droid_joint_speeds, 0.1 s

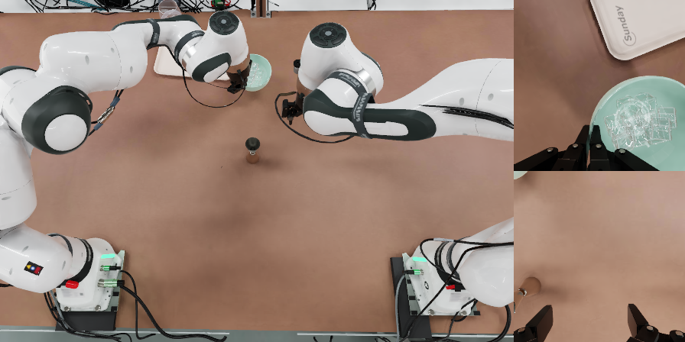R joints 36 7 10 -122 -2 129 46, 388 -127 203, 0 -1 -100, 2 -100 1, 82. L joints -23 41 -20 -92 25 138 -117, 576 67 104, 17 -6 -98, 87 -46 18, 5. Camera -62 -7 1060, 33 2 -95, 1 -100 -2

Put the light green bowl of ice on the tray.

[0.05, 0.15, 0.06, 0.14, -0.05, 0.00, 0.14, 0.08, 0.34, 0.09, 0.03, 0.20, -0.11, -0.07, 0.55, 1.00]
